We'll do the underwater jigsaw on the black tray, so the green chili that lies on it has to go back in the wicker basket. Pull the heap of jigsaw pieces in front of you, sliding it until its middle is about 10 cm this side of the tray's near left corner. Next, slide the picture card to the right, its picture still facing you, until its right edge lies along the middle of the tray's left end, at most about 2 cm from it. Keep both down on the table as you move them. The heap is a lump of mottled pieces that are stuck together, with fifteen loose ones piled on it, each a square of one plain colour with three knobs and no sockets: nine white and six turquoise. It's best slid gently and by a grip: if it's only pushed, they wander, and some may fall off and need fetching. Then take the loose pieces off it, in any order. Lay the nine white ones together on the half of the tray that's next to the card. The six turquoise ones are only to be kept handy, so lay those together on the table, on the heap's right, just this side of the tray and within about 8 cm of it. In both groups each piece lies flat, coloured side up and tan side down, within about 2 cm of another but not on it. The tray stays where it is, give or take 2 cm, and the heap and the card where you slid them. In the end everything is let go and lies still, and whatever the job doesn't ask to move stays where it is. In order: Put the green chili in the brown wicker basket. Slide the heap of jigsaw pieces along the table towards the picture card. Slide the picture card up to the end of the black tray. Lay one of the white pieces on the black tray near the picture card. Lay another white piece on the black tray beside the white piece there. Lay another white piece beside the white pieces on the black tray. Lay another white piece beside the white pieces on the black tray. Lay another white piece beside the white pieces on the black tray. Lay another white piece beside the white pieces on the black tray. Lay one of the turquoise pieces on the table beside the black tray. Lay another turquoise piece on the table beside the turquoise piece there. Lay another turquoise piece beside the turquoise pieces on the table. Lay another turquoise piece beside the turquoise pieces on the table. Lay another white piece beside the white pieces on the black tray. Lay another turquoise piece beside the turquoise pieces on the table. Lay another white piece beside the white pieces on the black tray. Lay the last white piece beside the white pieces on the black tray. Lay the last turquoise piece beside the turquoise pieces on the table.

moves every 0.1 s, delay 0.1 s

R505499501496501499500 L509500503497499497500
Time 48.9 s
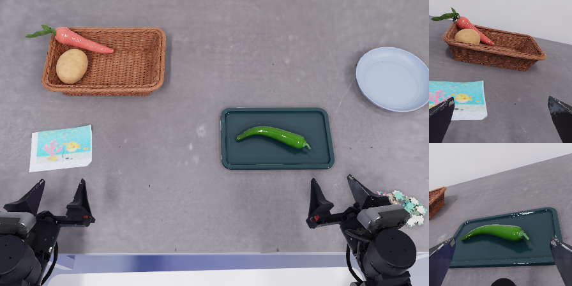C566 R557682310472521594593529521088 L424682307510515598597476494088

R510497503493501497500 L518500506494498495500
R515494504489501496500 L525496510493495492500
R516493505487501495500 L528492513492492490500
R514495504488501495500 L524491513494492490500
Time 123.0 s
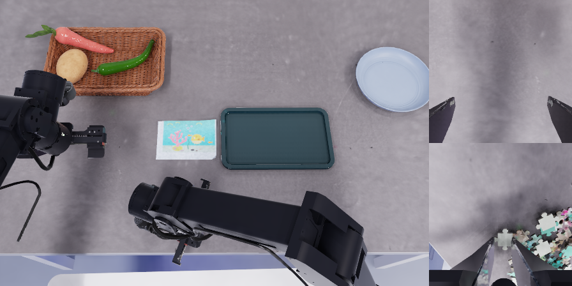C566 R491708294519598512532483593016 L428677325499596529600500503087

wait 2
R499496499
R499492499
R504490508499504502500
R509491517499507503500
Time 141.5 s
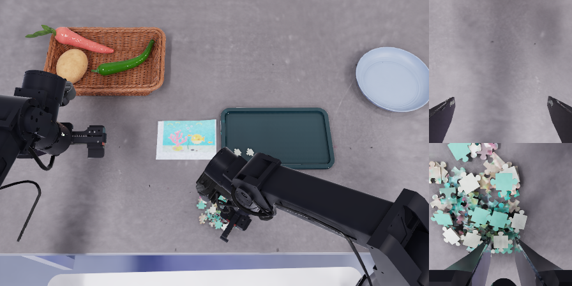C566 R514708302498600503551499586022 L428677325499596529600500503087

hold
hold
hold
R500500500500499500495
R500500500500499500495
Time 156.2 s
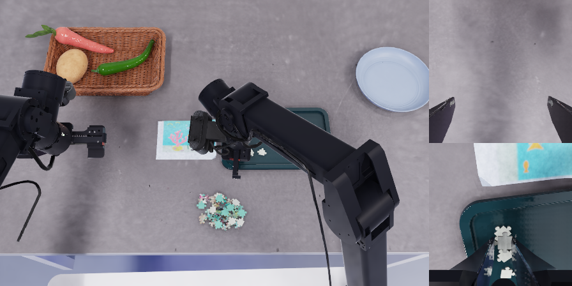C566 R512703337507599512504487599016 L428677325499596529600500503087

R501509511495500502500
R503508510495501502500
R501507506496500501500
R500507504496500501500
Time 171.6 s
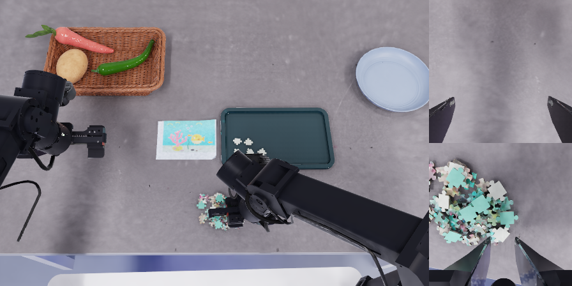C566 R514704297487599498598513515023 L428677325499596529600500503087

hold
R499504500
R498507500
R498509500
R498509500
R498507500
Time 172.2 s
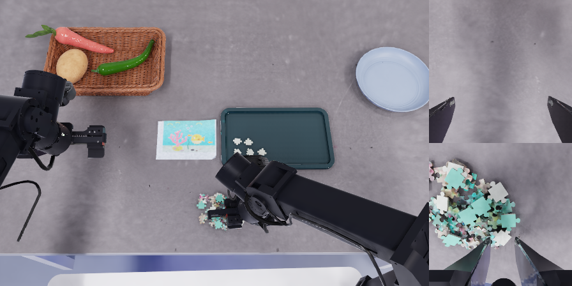C566 R514707297487599498598513515023 L428677325499596529600500503087

R498506500
R499506500
R500505500
R500503500
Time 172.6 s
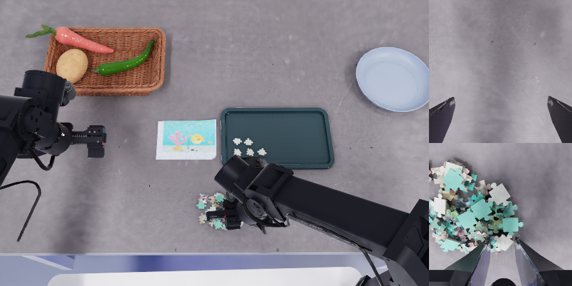C566 R513709297487599498598513515023 L428677325499596529600500503087

hold
hold
hold
hold
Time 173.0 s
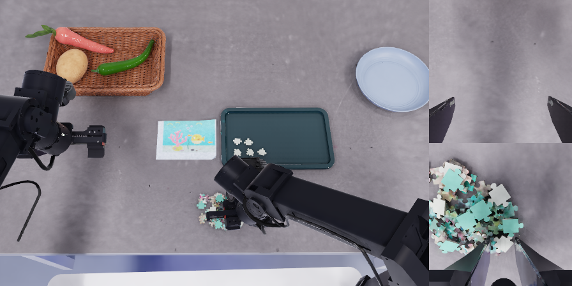C566 R513709297487599498598513515023 L428677325499596529600500503087

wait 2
R500500501500500500495
R500500501500500500495
R500500501500500500495
R500500500500500500495
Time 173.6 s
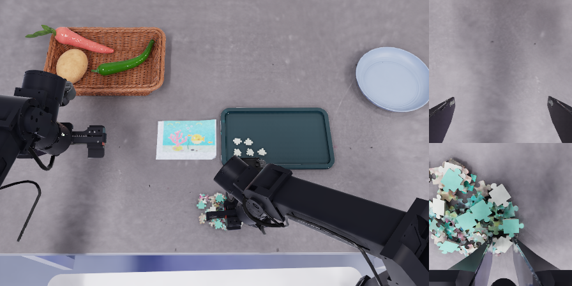C566 R513709296487599498598513515018 L428677325499596529600500503087

R500500500500500500495
hold
R500500500500500500509
R501497500
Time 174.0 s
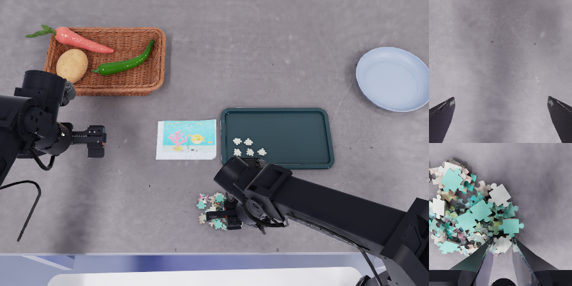C566 R513709297487599498598513515017 L428677325499596529600500503087

R501494500
R501495500
R500496500
R500498500
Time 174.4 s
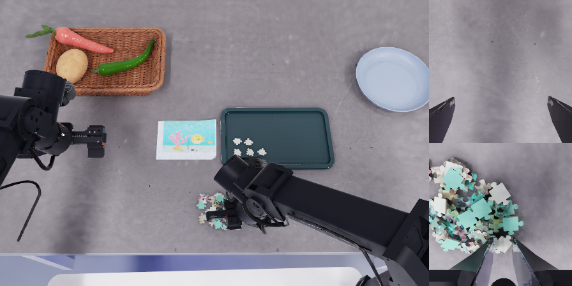C566 R513708296487599498598513515017 L428677325499596529600500503087

R500498500
R500498500
R500498500
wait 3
R500496500
R501492500
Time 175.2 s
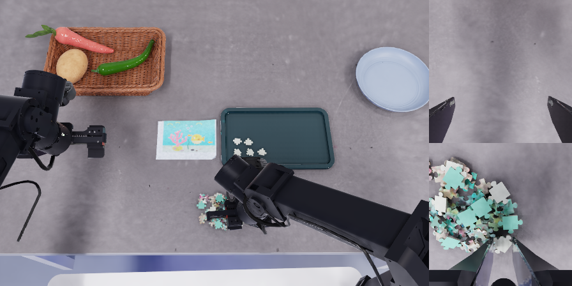C566 R513708296487599498598513515017 L428677325499596529600500503087

R504490510500502499500
R507491520500504498500
R511496530499506497500
R513500534499507496500
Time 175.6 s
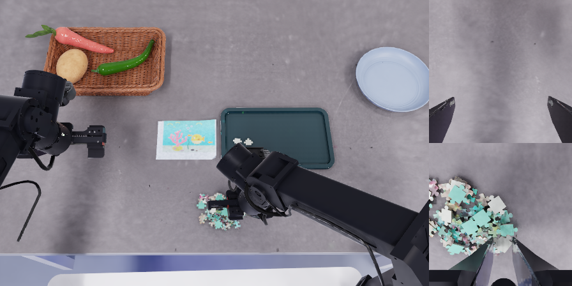C566 R514704302487599499599513511017 L428677325499596529600500503087

R514501536499507496500
R509501522499504497500
R509502522498503497500
R510502528498504497500
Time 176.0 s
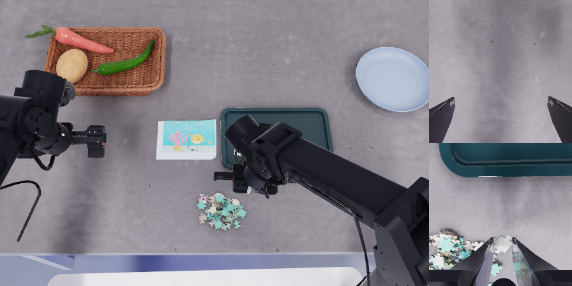C566 R517704314491600499600509503017 L428677325499596529600500503087

R513502536499507497500
R510502522499504497500
R509503522498504497500
R510503528498505496500
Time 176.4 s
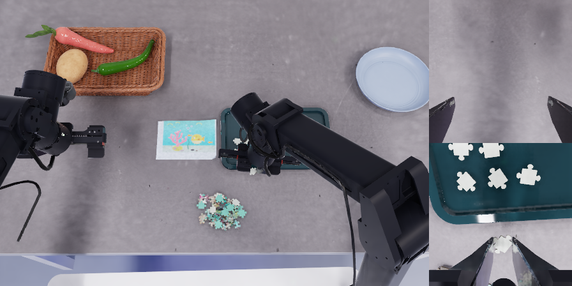C566 R520704325494600499600506495017 L428677325499596529600500503087

R513503534498507496500
R511503522498505497500
R509505516498503498500
R507507515498503498500
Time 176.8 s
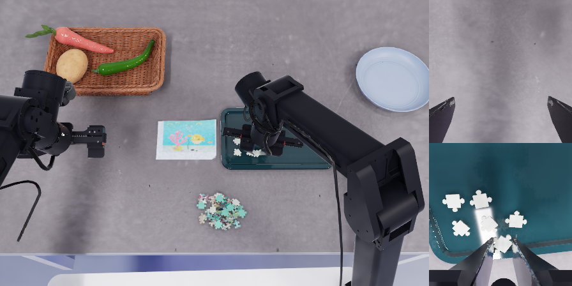C566 R523704337497600498599503488017 L428677325499596529600500503087

R506508516499503498500
R507508514499503497500
R506507511499502498500
R504506508498502498500
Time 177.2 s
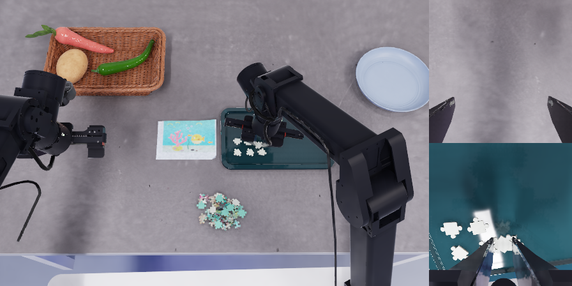C566 R525706343499600498599501484017 L428677325499596529600500503087

R504505506498502498500
R503505503
R504506503
R503508504
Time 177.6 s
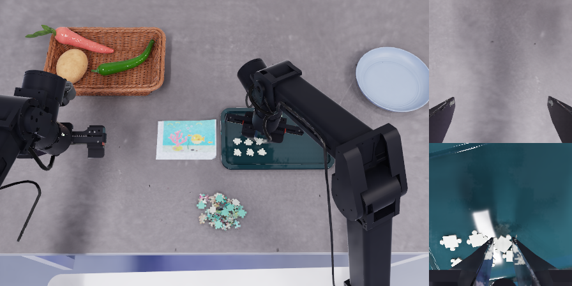C566 R525706345500600497599500483017 L428677325499596529600500503087

R503510504499502499500
R502508502
R502505502500501499514
R501503502
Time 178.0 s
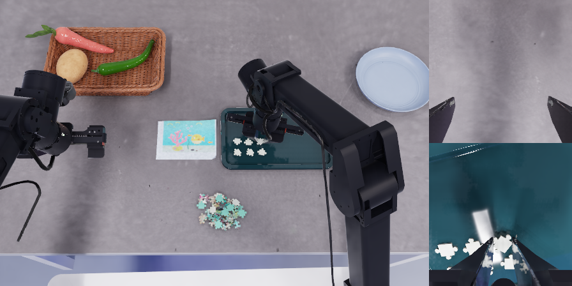C566 R526708345500600496598499482020 L428677325499596529600500503087

R501503501500500500496
R501503501500500500495
R501503500500500500495
R501503499
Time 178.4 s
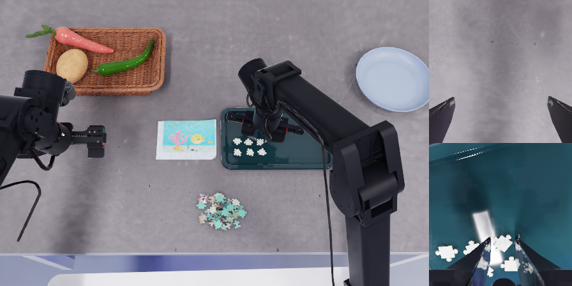C566 R526708346500600497598499482023 L428677325499596529600500503087

R500503499
R500501500
hold
hold
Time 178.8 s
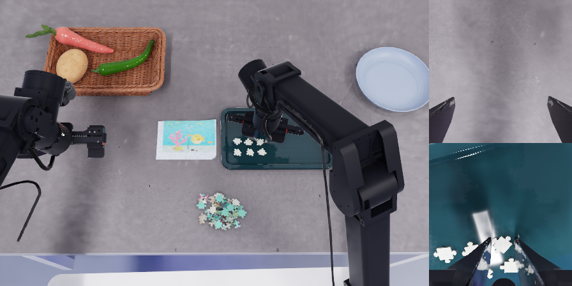C566 R526709346500600497598499482021 L428677325499596529600500503087

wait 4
R500496500
R500492500
R494490492499503500500
R488490482499505501500
R481492473500507502500
R476494469500508502500
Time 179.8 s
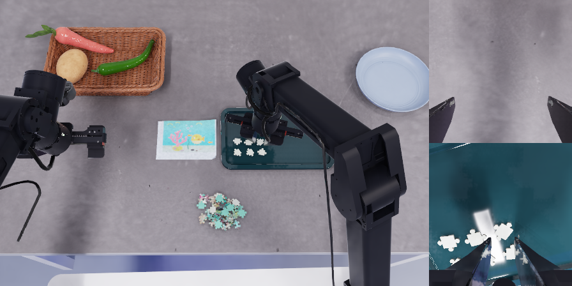C566 R523706340500600496597499477021 L428677325499596529600500503087

R474495470500510503500
R475495470500510503500
R475495470500510503500
R475495470500510503500
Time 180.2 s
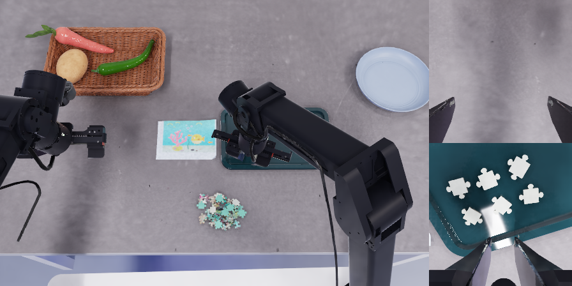C566 R515705328498600495594500467021 L428677325499596529600500503087

R476496471500510503500
R480496474500510502500
R483496478500508502500
R486496483500507502500
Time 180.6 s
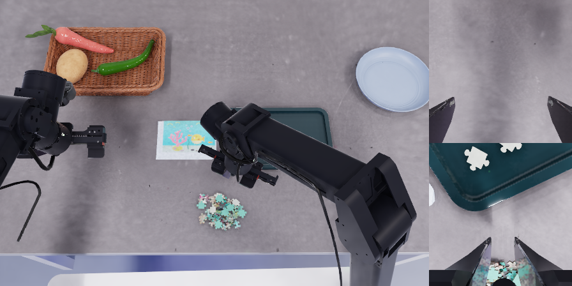C566 R508704318496600495591502458021 L428677325499596529600500503087

R489497486500505502500
R491497488500504501500
R492497490500503501500
R493497492500503501500
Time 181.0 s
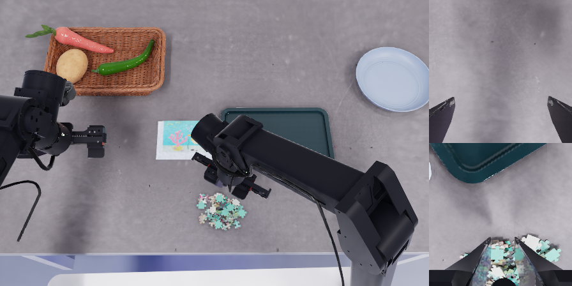C566 R504704313495600496588503453021 L428677325499596529600500503087

R495497493500503501500
R495497492
R494497492500502501500
R494497493
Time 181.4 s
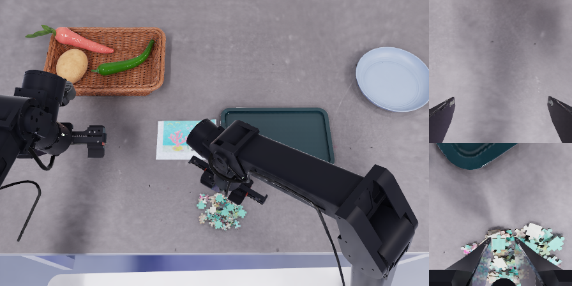C566 R503704311494600496587503451021 L428677325499596529600500503087

R497498496
R499498498
R499498498
R499498498
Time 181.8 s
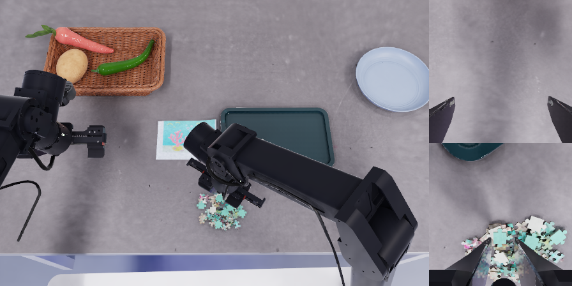C566 R502704310494600496587503450021 L428677325499596529600500503087

R500497499
R499498499
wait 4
R500503499
R499506499
R499508498501501500500
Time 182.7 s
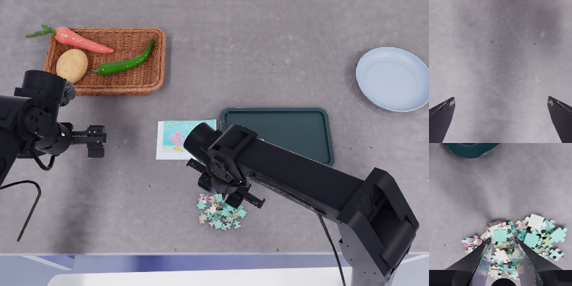C566 R502704310493600496587504450021 L428677325499596529600500503087

R499509499
R500507499
R501506501
R501507500
